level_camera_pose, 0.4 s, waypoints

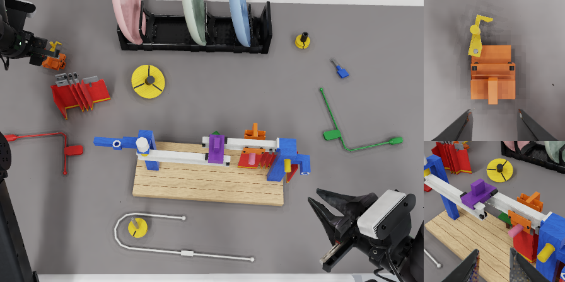R 195 581 171, -62 39 68, 76 12 64, 20. L -378 759 566, 10 91 41, 97 1 -25, 27. Camera 853, 4 91 42, 100 -4 0
R549645293438539568576512564020 L406690392510591541597501475027

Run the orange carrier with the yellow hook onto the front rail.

R549645293438539568576512564019 L406700396510591540597501475026
